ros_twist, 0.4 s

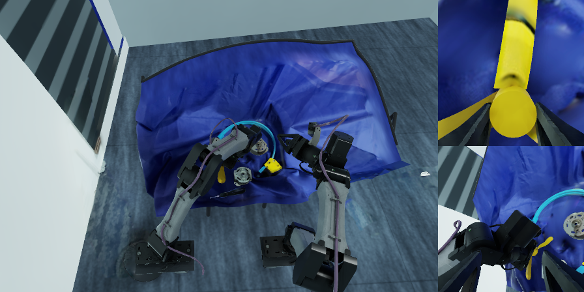R 302 -208 282, 75 57 -32, 14 -62 -78, 58. L 358 -1 44, 18 40 -90, 88 -47 -3, 40. Camera -129 33 992, 51 -2 -86, -5 -100 -1

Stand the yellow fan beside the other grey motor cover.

right_twist: {linear: {x: 0.000, y: 0.000, z: 0.000}, angular: {x: 0.00, y: 0.00, z: 0.00}}
right_gripper: {position: 0.058}
left_twist: {linear: {x: 0.001, y: 0.001, z: -0.015}, angular: {x: 0.00, y: 0.00, z: 0.00}}
left_gripper: {position: 0.035}
